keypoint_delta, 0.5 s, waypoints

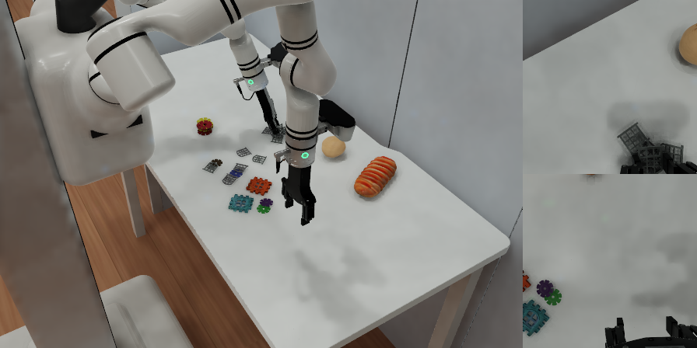R 75 787 796, 1 100 0, 52 0 -86, 54. L 40 883 1224, 33 95 0, 0 0 -100, 29. Camera 909, 0 65 76, 100 0 0

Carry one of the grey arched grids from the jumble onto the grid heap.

R500500500497501505502501497 L499494498500499486501499514
